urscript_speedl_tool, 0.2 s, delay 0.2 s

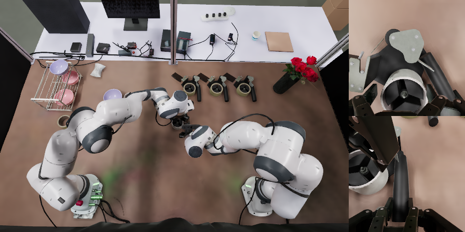R 111 1157 354, -1 83 56, 100 0 1, 32. L 41 1130 438, 1 100 1, 89 -1 -46, 88. Camera 1182, 1 92 38, 100 -1 0

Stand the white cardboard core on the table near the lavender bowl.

speedl(in_tool([0.005, -0.003, -0.002, 0.00, 0.00, 0.00]), a=5) # right
rq_move(255) # right
speedl(in_tool([-0.008, 0.002, 0.008, 0.03, -0.01, 0.01]), a=5) # left
rq_move(117) # left
